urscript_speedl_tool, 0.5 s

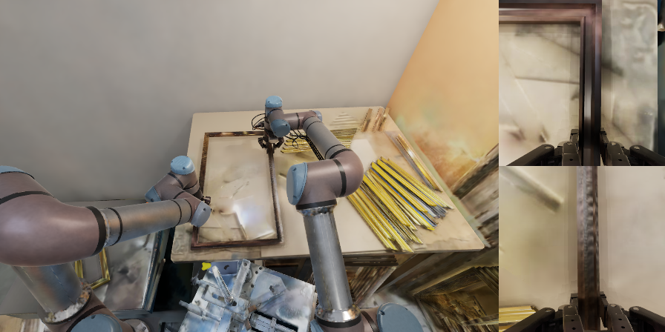R 96 897 894, 0 100 1, -100 0 -2, 27. L -246 906 535, 0 100 1, -100 0 -4, 27. Camera 940, -1 75 66, 100 2 0

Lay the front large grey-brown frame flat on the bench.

speedl(in_tool([-0.001, 0.001, 0.010, 0.00, 0.00, 0.00]), a=5) # right
rq_move(255) # right
speedl(in_tool([0.001, 0.001, 0.009, 0.00, 0.01, 0.00]), a=5) # left
rq_move(255) # left
